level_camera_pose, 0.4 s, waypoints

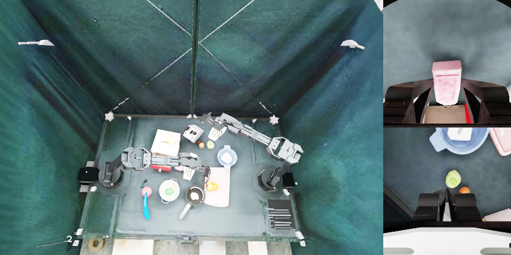R 177 1056 452, 1 100 0, -59 0 -81, 0. L -12 1183 294, -33 94 9, -27 0 -96, 37. Camera 1207, 2 90 43, 100 -3 0
R544764363501600500441500419000 L497796324467594509473500404037

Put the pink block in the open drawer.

L497784324468594509473501404019
